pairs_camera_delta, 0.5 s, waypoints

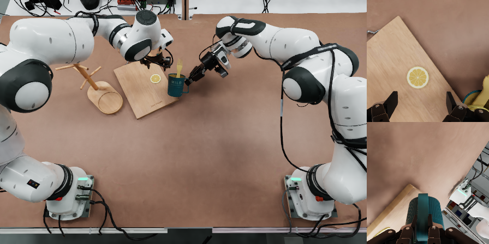R 21 -195 1079, -72 66 21, 13 43 -89, 18. L -128 -262 1069, -1 25 97, 99 16 -3, 76. Camera 1041, -1 -35 -94

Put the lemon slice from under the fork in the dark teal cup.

R: position x=+0 y=+0 z=+0 grip=-18 | L: position x=-21 y=+25 z=+103 rotation rx=-6.6 ry=+1.1 rz=+0.3 grip=-1
